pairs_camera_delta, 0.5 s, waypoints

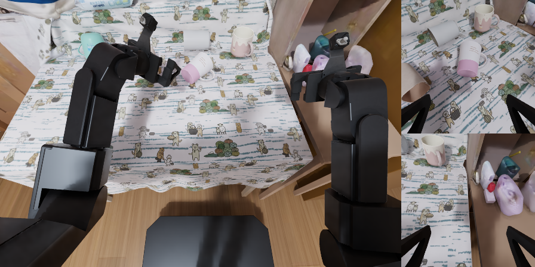R 301 -145 479, 10 -44 89, 99 -8 -15, 99. L -106 -203 515, 46 -31 83, 82 51 -26, 99. Base. Camera 515, -1 -49 -87

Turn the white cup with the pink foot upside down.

R: position x=+0 y=+0 z=+0 rotation rx=-0.1 ry=+0.0 rz=+0.1 | L: position x=+0 y=+0 z=+0 rotation rx=+0.0 ry=-0.1 rz=+0.0 grip=-1 | base forward=+25 left=-4 turn_left=+0.0
